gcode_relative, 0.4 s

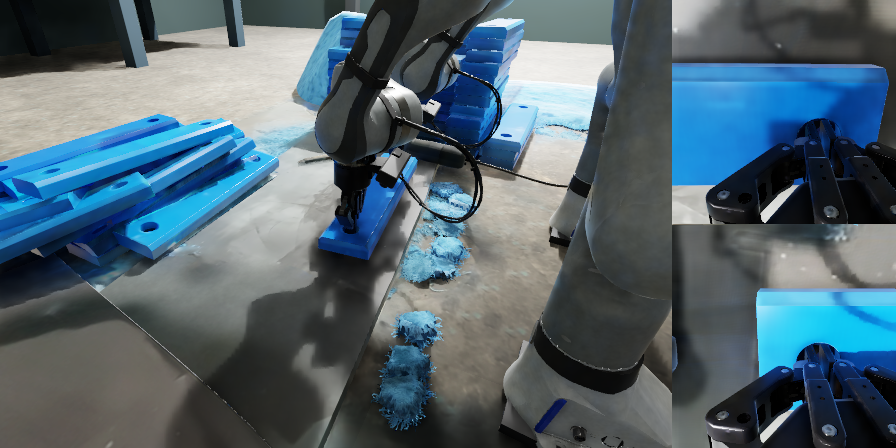R 506 -268 48, 1 0 -100, -18 98 0, 8. L 434 121 46, 0 0 -100, -19 98 0, 8. Camera 94 724 501, 45 -72 -54, -85 -53 0

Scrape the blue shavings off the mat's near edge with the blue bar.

T1 G91 G1 X64.9 Y19.0 Z-3.7 A0.0 B-0.3 C0.1 S22.0
T2 G91 G1 X64.9 Y18.8 Z-4.2 A-0.1 B0.3 C0.0 S22.0
